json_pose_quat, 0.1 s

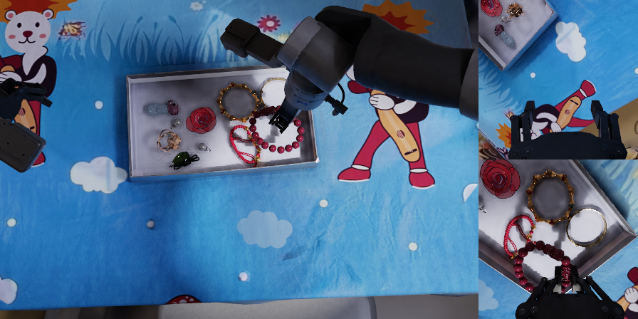R 438 -28 59, 11 5 -99, 77 -63 6, 11. L 398 345 160, 7 -27 -96, -75 62 -23, 72. Camera 115 59 906, 29 -1 -96, -3 -100 0
{"right": {"position": [0.438, -0.028, 0.059], "rotation": [0.003, 0.902, 0.428, 0.061], "gripper": 0.011}, "left": {"position": [0.398, 0.345, 0.160], "rotation": [0.024, 0.414, -0.899, 0.141], "gripper": 0.072}}

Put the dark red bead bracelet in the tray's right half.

{"right": {"position": [0.438, -0.026, 0.032], "rotation": [0.002, 0.902, 0.429, 0.060], "gripper": 0.000}}
